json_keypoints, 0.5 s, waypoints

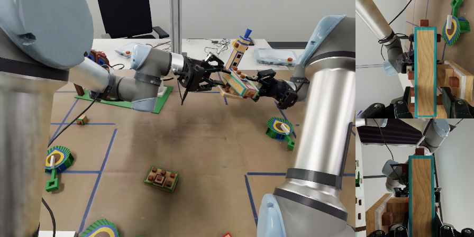R 574 -273 192, -25 91 33, 9 -32 94, 32. L 558 -184 223, 21 -91 -34, -11 33 -94, 44. Camera -67 -31 587, 74 2 -67, 2 -100 -1
{"right": {"points": [603.8, -382.5, 152.3, 572.0, -265.0, 167.8, 576.5, -281.6, 216.7]}, "left": {"points": [532.4, -74.6, 264.1, 554.8, -174.0, 193.2, 561.5, -194.8, 253.0]}}

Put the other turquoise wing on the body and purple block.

{"right": {"points": [612.4, -394.1, 180.3, 584.9, -276.9, 184.7, 585.5, -279.3, 205.0]}, "left": {"points": [532.2, -74.8, 264.6, 555.0, -174.2, 193.7, 561.7, -194.9, 253.5]}}
